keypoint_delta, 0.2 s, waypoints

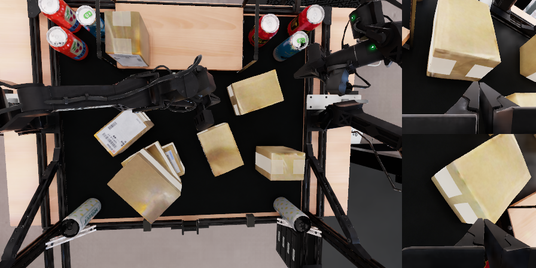R 329 623 121, -64 74 -22, -76 -59 26, 0. L 89 628 50, 83 56 -4, 22 -39 -89, 0. Camera 751, 7 99 -8, 100 -7 0

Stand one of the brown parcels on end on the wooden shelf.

R503505496500500499500500498 L508511489504493500504495499
